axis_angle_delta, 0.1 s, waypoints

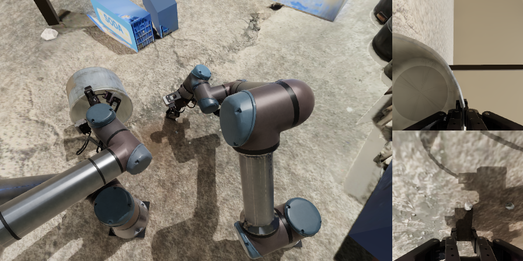R 485 195 49, -9 52 -85, -99 -11 4, 26. L 400 464 305, 83 55 -2, 2 1 100, 4. Camera -154 32 944, 52 2 -85, 5 -100 1

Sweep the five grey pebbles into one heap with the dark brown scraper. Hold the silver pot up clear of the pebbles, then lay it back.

right position: 0.3 -2.3 -0.1; rotation: 0.94 0.06 -0.34 1.6; gripper: 0.0
left position: 0.0 0.1 -0.1; rotation: 0.13 0.28 -0.95 0.4; gripper: 0.0
